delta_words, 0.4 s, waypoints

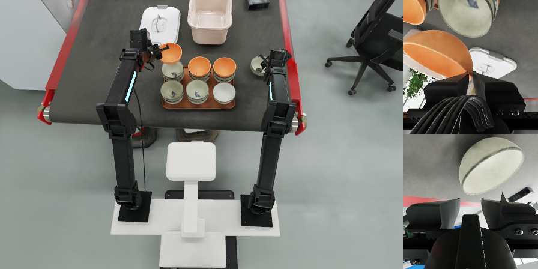R 348 855 712, 25 65 72, -70 -39 59, 34. L -213 738 692, 18 68 71, -94 33 -8, 6. Camera 937, -1 93 37, 100 1 0

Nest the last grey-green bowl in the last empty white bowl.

R right 2 down 17 away 7 tipaway 0 open 1 L left 1 down 23 near 1 tipaway 0 close 6
